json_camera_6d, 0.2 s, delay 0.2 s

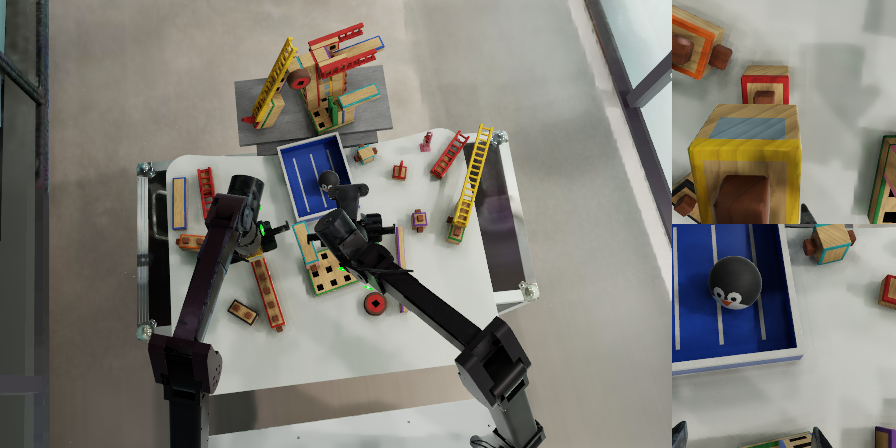R 26 -11 1110, -4 -40 92, 100 -8 1, 53. L -171 57 1115, 0 29 96, 94 -31 10, 31. Camera 1200, 0 -29 -96
{"right": {"position": [0.026, -0.011, 1.110], "rotation": [-0.068, -0.915, -0.397, 0.997, -0.080, 0.012], "gripper": 0.053}, "left": {"position": [-0.171, 0.057, 1.115], "rotation": [-0.327, -0.905, 0.272, 0.945, -0.312, 0.098], "gripper": 0.031}}

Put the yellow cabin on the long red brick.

{"right": {"position": [0.106, -0.082, 1.162], "rotation": [0.048, -0.939, -0.341, 0.998, 0.057, -0.017], "gripper": 0.054}, "left": {"position": [-0.144, 0.127, 1.100], "rotation": [-0.333, -0.904, 0.268, 0.943, -0.318, 0.096], "gripper": 0.015}}
